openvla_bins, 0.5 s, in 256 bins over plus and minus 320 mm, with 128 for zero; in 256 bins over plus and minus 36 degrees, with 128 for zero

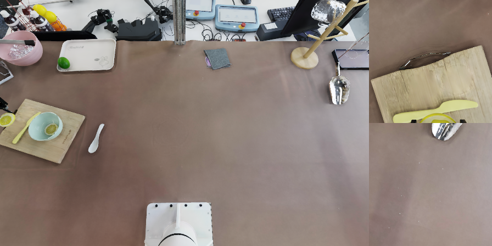R 817 32 567, 6 33 94, 96 -26 3, 88. L -764 -27 725, -1 35 94, 56 -77 30, 56. Camera 795, 0 -35 -94

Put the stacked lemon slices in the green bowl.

128 128 128 128 128 128 255 128 128 128 128 128 128 133
